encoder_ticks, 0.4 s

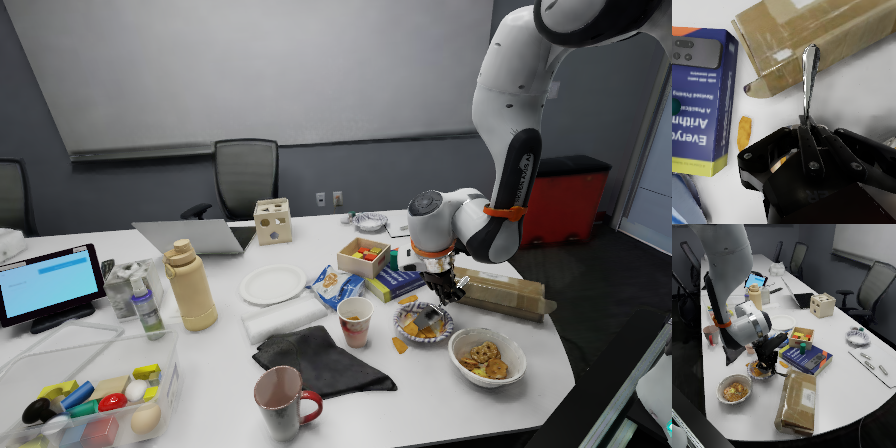R joints 5 31 -3 -135 -65 159 -24, 461 -12 61, 7 -37 -93, -100 1 -8, 7. Camera 18 590 630, 77 -48 -42, -56 -83 -7
2103,2403,2012,510,1307,3853,1776,7

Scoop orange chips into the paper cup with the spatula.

2097,2405,2016,509,1313,3864,1773,0
